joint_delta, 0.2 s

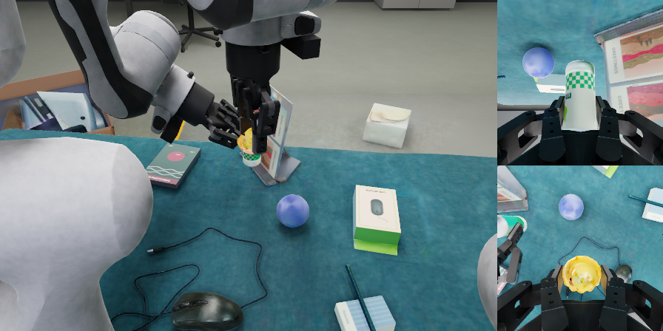R joints 21 -15 24 -142 7 128 57, 309 69 247, 0 -1 -100, -88 -48 0, 44. L joints 14 11 -13 -140 -73 124 -80, 459 91 146, 6 -82 -57, 100 7 0, 36. Camera -208 13 566, 80 10 -59, 12 -99 0

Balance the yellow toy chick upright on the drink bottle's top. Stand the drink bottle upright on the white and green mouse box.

R476448461492509452484460 L462438462441443521494464
